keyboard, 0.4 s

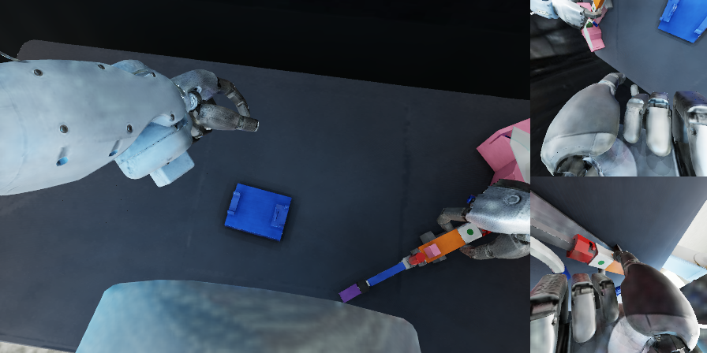R 335 720 138, -12 98 -16, 41 -10 -91, 28, tips -53 -75 197, -50 -111 198, -27 -76 98, -7 -80 92, 11 -87 83. L -24 555 283, 67 74 -10, -44 50 75, 22, tips -46 81 195, -45 111 195, -22 76 100, -3 78 94, 16 85 83. Camera 773, 0 94 33, 100 0 0

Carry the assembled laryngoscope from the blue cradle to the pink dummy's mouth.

R> r1 w1 x11 L> z2 index 0 1 0
